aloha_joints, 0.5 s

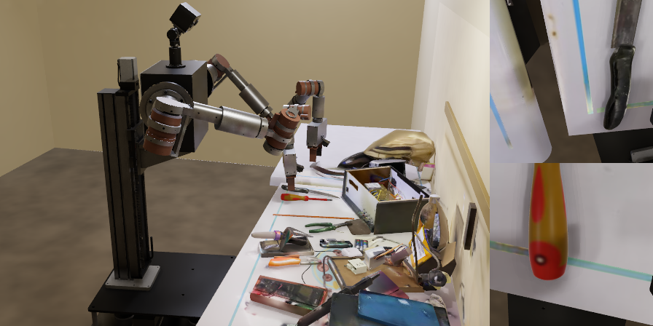R joints -18 101 19 -59 59 96 71, 498 33 82, 8 1 -100, 10 -99 0, 72. L joints -135 -90 130 -95 -36 126 -50, 594 193 143, -1 -1 -100, -29 -96 1, 72. Torso joints 465. Base. Camera 531 -1906 869, -10 93 -34, 99 11 0
[-2.359, -1.576, 2.262, -1.664, -0.634, 2.197, -0.869, 1.00, -0.313, 1.767, 0.331, -1.023, 1.028, 1.672, 1.231, 1.00, 0.465, 0.000, 0.000, 0.000]

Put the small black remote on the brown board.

[-2.359, -1.576, 2.262, -1.664, -0.634, 2.197, -0.869, 1.00, -0.221, 1.646, 0.385, -1.264, 1.136, 1.825, 1.322, 1.00, 0.465, 0.000, 0.000, 0.000]
